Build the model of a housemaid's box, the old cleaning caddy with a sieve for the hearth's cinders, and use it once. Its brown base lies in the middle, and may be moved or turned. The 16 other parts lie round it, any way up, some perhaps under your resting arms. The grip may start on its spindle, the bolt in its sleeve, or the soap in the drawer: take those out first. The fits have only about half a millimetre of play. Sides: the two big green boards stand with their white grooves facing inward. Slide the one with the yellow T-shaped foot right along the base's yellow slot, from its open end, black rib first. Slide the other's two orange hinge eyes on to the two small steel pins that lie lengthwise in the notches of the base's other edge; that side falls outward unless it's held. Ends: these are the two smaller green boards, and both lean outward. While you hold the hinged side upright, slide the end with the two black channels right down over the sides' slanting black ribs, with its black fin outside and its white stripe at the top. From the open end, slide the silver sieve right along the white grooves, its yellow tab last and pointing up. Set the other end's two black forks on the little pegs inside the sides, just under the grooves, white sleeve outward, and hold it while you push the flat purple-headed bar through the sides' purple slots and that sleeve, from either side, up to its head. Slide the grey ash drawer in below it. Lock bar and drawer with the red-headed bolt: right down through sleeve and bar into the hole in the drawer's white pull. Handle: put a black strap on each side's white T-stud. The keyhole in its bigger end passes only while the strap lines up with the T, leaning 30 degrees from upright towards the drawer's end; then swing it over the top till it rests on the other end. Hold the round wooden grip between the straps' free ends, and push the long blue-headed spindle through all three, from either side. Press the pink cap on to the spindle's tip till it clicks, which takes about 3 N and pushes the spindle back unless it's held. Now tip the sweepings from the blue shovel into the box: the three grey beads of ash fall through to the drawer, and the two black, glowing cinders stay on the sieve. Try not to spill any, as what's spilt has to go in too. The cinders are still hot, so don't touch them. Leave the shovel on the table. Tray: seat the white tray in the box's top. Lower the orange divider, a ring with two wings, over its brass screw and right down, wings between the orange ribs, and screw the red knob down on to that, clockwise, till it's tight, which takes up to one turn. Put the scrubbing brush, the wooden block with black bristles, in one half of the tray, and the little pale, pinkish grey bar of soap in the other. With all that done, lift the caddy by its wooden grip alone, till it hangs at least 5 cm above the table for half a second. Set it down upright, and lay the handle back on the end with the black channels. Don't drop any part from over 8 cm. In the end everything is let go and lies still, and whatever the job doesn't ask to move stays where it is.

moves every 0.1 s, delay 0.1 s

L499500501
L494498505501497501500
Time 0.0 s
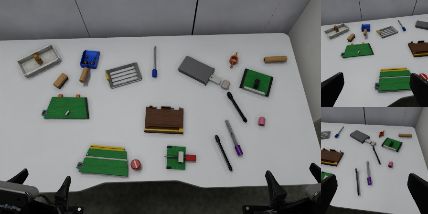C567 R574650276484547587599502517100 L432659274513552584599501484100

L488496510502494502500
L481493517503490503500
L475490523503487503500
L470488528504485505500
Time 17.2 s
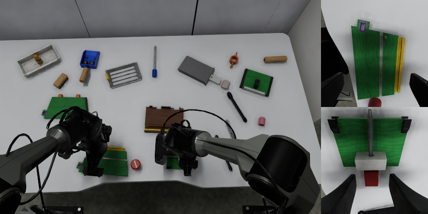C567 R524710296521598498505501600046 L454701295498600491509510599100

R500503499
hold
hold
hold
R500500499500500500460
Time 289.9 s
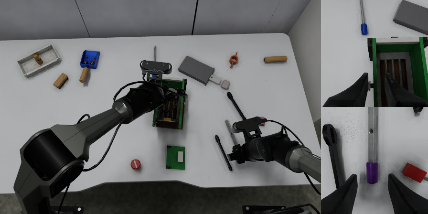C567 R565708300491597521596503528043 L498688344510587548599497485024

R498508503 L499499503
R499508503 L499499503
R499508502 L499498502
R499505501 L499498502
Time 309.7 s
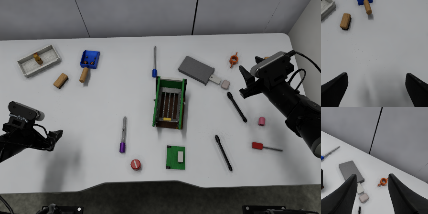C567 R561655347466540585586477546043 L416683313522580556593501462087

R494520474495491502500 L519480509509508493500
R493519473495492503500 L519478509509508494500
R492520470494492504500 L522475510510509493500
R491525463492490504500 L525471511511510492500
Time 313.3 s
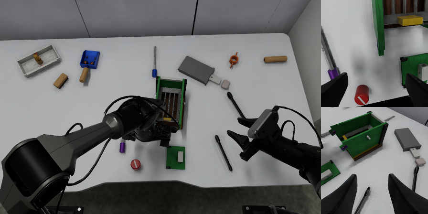C567 R552676311438554557567498574043 L492699306506600500598494481087

R499502498 L531502492512492506500
R499502498 L532501492513492506500
R499502498 L521499495509495504500
R499502498 L517498496508496502500
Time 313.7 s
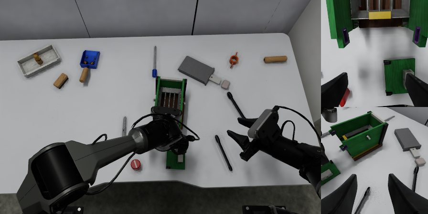C567 R552676311438554557567499574043 L502701303498599512599503487087

R499502499 L516497496507496501500
R499502499 L516497496507496500500
R499502499 L516496496507497500500
R499502499 L513496497506497500500
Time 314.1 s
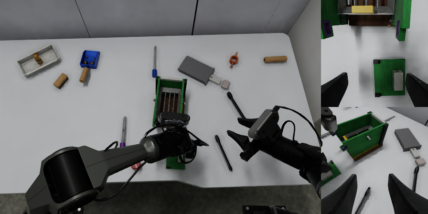C567 R552676311438553557567499574043 L507702301496598518599506491087

R499502499 L512495498505497500500
R499502499 L510495498505498500500
R499502499 L509495498505498500500
L509495498505498500500
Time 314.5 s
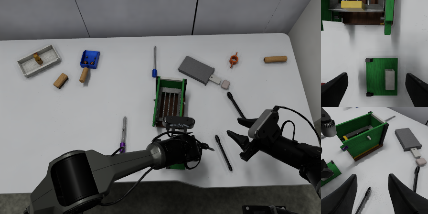C567 R552676311437553557567500574043 L511703300496597522600506493087

L508495499504498500500
L506495501503499500500
L503494502
L502494502
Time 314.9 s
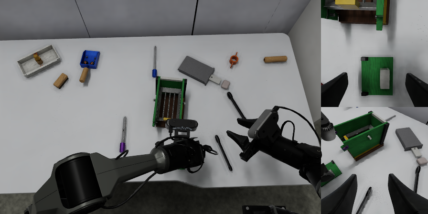C567 R552677310437554556567500574043 L513703299496597525600506495087

L501494502
L501494501
L501494501
L501494501
L501494501
L501494501
L501494501
L502495501
L501497501
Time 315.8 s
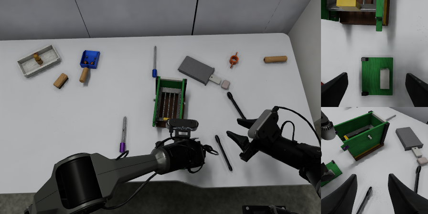C567 R552677310437554556567501574043 L513703299495596526600507495087

L501497501
L501498501
L501498501
L500498501
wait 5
L500507504
L499514506
L499519508
L499522507
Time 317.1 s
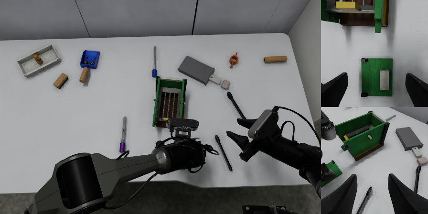C567 R552677310437554556567501574043 L513703300495596526600507495087

L497521506
L496517504
L496515503
L496515502
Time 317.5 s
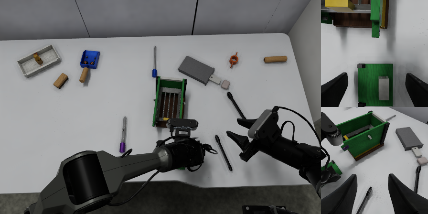C567 R552677310437554556567501574043 L513708302496596527600506494087

L497513502
L496514502
L496514502
L496513502
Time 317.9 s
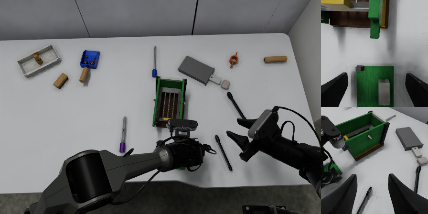C567 R552677310437554556567501574043 L513710302496596527600506494087

L496511501
L496508501
L496507500
L496507500
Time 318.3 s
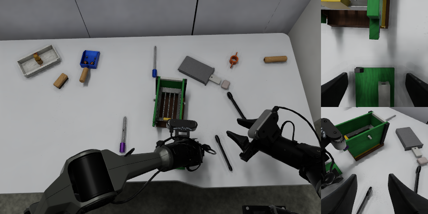C567 R552677310437554556567501574043 L513711302496596527600506494087

L496507500
L496507500
L496507500
L497506500
L498503501
hold
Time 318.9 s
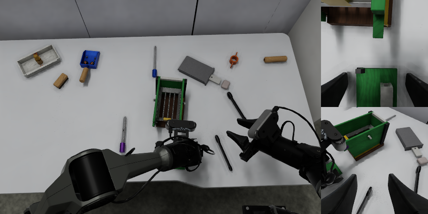C567 R552677310437554556567501574043 L512713302495596526600507495087

hold
L499501500500499500460
L499501500500499500460
L499500500500499500460
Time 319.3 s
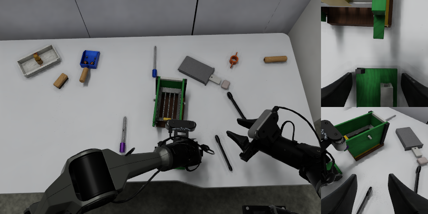C567 R552677310437554556567501574043 L512713302495596526600506495067

L500500500500500500460
L500500500500500500460
L500500500500500500460
hold
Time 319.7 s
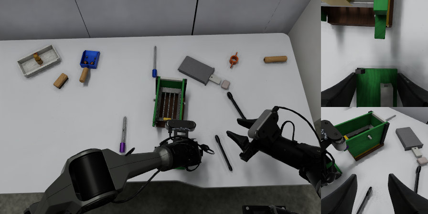C567 R552677310437554556567501574043 L512713302495596526600506495060

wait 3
R500500500500500500485 L500488500
R500500500500500500485 L500476500
R500500500500500500492 L507469499499499493490
L514465498498498486490
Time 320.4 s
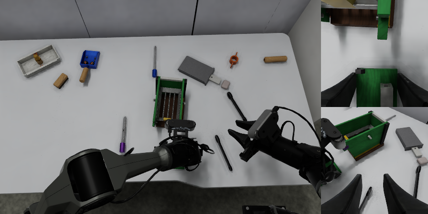C567 R552677310437554556567501574029 L512711303495596527600506496060

L519469498498496480490
L521476497497495478490
L520480498498495477490
L520480498498495477490
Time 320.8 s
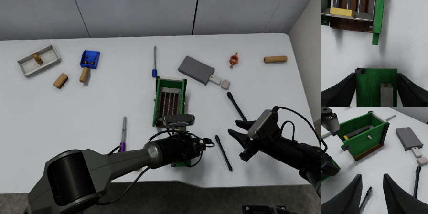C567 R552677310437554556567501574029 L516702303511596525599488500060

R504493513504503498500 L518479500499495478490
R508487526509506496500 L516478501499494480490
R511484533511507495500 L513480502499495483490
R514481537512508493500 L511479503500494484490
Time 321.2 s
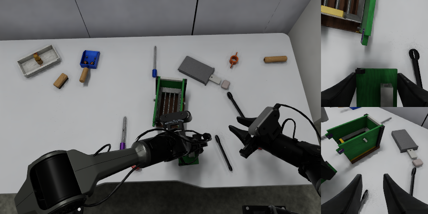C567 R553675314440552561570498572029 L521697303530592526595468505060

R515479539512509492500 L510477504500494484490
R513480536511509493500 L508478504501494485490
R514478537511510493500 L508478506501494484490
R515477537510510493500 L507478507501493483490
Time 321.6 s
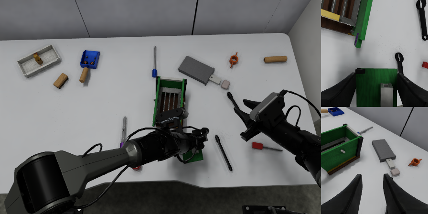C567 R557669325449547572576486563029 L523692304541587528588454510060

R514478535510510493500 L506479507501493484490
R514477536508511492500 L506479508502493484490
R514477537507513492500 L505479509503493483490
R513478534506512493500 L505480508503493485490
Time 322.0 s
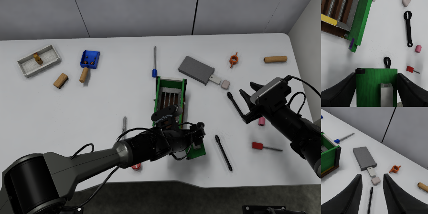C567 R561663337461543581582476552029 L524688307551579533580442516060

R509480535502514493500 L504479510503492483490
R505480537498516493500 L502478513504491482490
R493487530491514495500 L500477516503492480490
R492493517492509497500 L501481512503495485490
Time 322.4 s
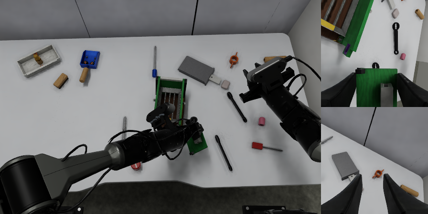C567 R563657349477544587587470539029 L524684310560569541567429522060

R494498506495504498500 L502486506502499491490
R498498501 L503489502502500495490
R499496501 L503491500502501497490
R499495501 L503491500
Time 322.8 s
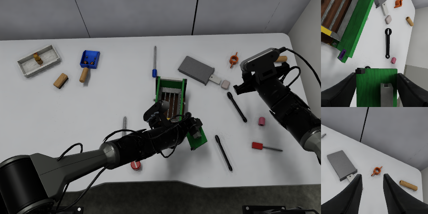C567 R562658351483550585589471535029 L523682312564563543560423524060

R499495501 L502492500
R499494501 L502492501
R499494502 L503491501
R499494502 L503491501
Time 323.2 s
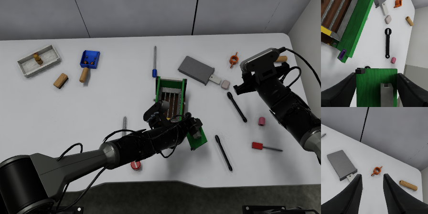C567 R562658351483550585589471535029 L523682312564563543560423523060

R499494501 L503491500
R499495501 L503491500
R499495501 L503491500
R499495501 L503491500
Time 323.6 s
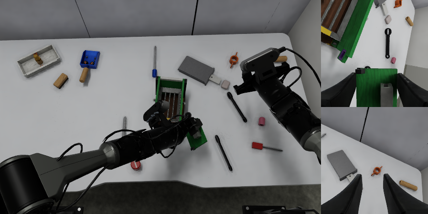C567 R562658351483550585589471535029 L523682312564563543560423523061

R499495501 L502491501
R499495501 L502493500
R499495501 L502495500
R498496501 L502496500
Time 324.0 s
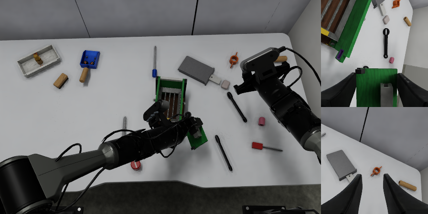C567 R562658351483550585589470535029 L524681312565562544559423523061

R498496501 L502497500
R499497500 L502497500
R499497500 L502497500
R499497500 L502497500
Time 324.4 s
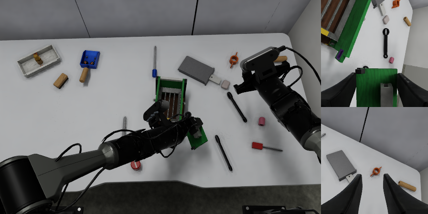C567 R562657351483550585589470535029 L524681312565562544559422523061

R499498500 L502497500
R499497500 L501497500
R499497500 L501497500
R499497500 L501498501
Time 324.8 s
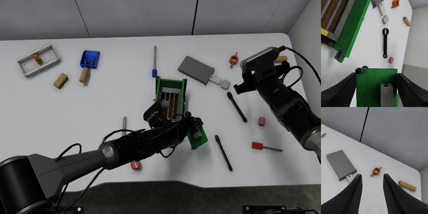C567 R562657351483550585589470535029 L524681312565562544559422523061

R499497500 L501498501
R499497500
R499497500
R499497500
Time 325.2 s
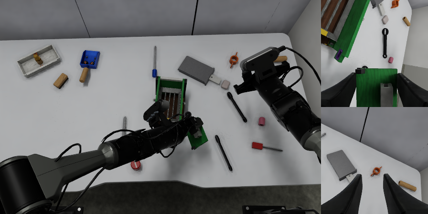C567 R562657351483550585589470535029 L524681312565562544559422522061

R499497500
R499497500
R499497500
R499497500 L500499500
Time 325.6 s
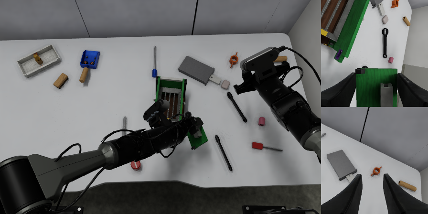C567 R562657351483550585589470535029 L524681312565562544559422522061

R499497500 L500500500
R499497500 L500501500
R499497500
R499497500
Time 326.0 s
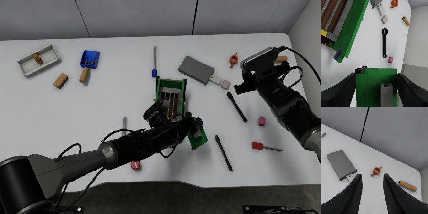C567 R562657351483550585589470535029 L524680312566561544559422522061

R499497500
R499497500
R499497500
R499497500
R500498500
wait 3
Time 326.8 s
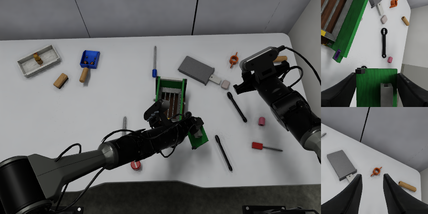C567 R562657351483550585588470536029 L524680312566561544558422522061

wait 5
R502501500
R502502500500501501500
R501502500
R501502500
R501502500
R501502500
R501502500
R501502500
R501502500
R501502500
R501502500
R501502500
R501502500
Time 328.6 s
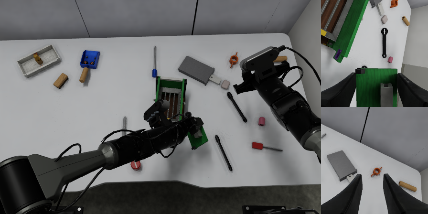C567 R562657351483550585589470535029 L524680312566561544558422522061

R501502500
R501502500
R501502500
R486505500493499500500 L500496503501497494490
R471508499486498501500 L499493506502495488490
R473509499486498501500 L499493506502495489490
R469513494484496502500 L496490510503492488490
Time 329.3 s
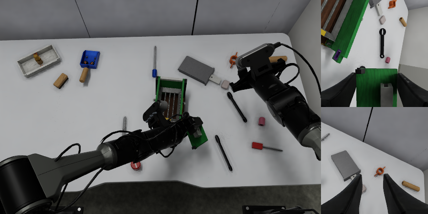C567 R557656352482555582589473537029 L524680313569557545553418523061

R465514491484495502500 L493487513505491488490
R467513491486494502500 L492488513505492489490
R465512488486493503500 L488487515506490490490
R463511485485491503500 L485487517506489490490
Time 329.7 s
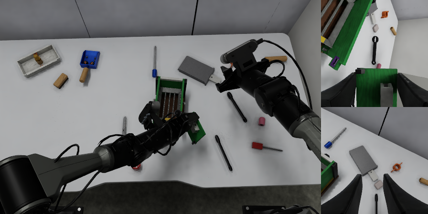C567 R547658349476565572587482545029 L522679316570547553542412523061

R465510485486491503500 L485487516506489491490
R464509482487490503500 L481488517507488492490
R462508480487489503500 L477488518508487493490
R465507482488490502500 L478489516507488494490
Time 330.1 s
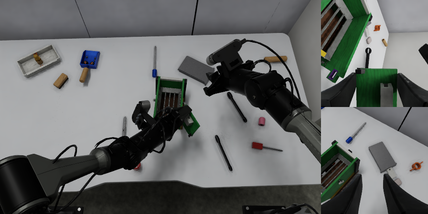C567 R534659344466574558582494557029 L516676322566536566531407521061

R464505480488489503500 L475489517507487495490
R464504477488488503500 L472489517508486496490
R467504478489489503500 L474490515507487497490
R466503476489488503500 L471491514508486498490
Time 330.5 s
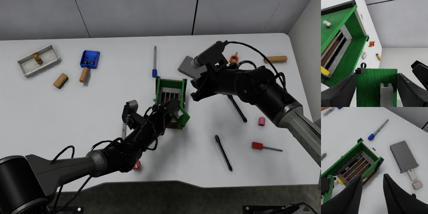C567 R524659338457577547576503565029 L508674326558530576525405518061

R468502476490488503500 L471492513507487499490
R470501477491488503500 L471492512507487500490
R479502484493491502500 L480493509505491500490
R483503486494493502500 L483494506504493500490
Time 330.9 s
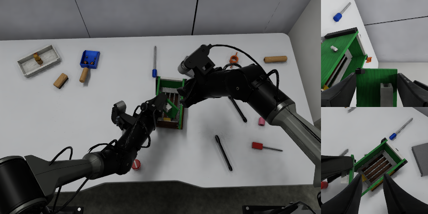C567 R515658332449579535567512573029 L500673330547524585523404514061

R485503487494493501500 L485495505504494500490
R485502487495493501500 L484495504504494500490
R487502488495494501500 L486495504503494500490
R489503490496495500500 L488495504503495500490
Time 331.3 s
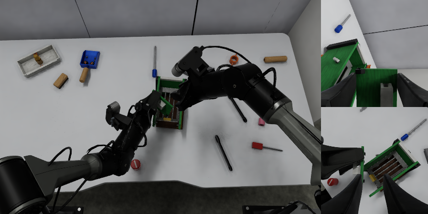C567 R510657328445579528562517577029 L495672331542521588523403512061

R490504491496496500500 L490495503502495500490
R490504491496496500500 L490496503502496500490
R491504492496496500500 L491496502502496500490
R491504492496495500500 L491497502502496500490
